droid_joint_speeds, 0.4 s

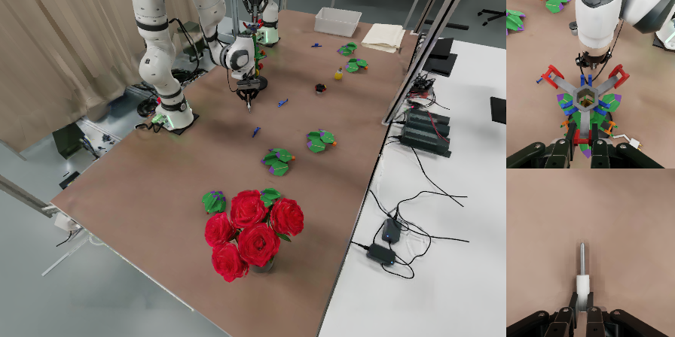R joints 26 11 20 -153 -34 159 130, 260 -233 20, 7 -11 -99, -78 -63 1, 14. L joints -81 -25 6 -145 11 149 -14, 165 21 355, 19 -47 -86, -92 -39 1, 19. Camera 859 -1159 866, -32 51 -80, 86 50 -3

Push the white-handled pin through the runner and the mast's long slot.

[-0.17, -0.23, 0.11, 0.08, 0.69, -0.49, -1.53, 1.00, 0.00, 0.00, 0.00, 0.00, 0.00, 0.00, 0.00, 0.99]
